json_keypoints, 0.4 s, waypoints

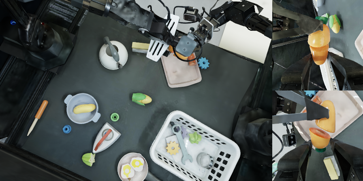R -154 10 144, -26 41 -88, 94 -9 -32, 30. L -144 62 149, 88 -42 -21, -14 19 -97, 24. Camera 151 0 756, -17 -7 -98, -40 92 1
{"right": {"points": [-123.5, -39.2, 248.6, -177.9, 12.3, 151.5, -130.6, 7.7, 135.5]}, "left": {"points": [-250.4, 112.5, 174.1, -147.2, 66.5, 128.0, -141.1, 58.3, 170.9]}}

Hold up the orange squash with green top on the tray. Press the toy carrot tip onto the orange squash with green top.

{"right": {"points": [-113.6, -28.1, 251.3, -153.1, 24.0, 150.2, -134.3, 22.0, 143.7]}, "left": {"points": [-255.5, 101.2, 172.7, -150.9, 52.0, 139.0, -148.2, 48.4, 158.5]}}
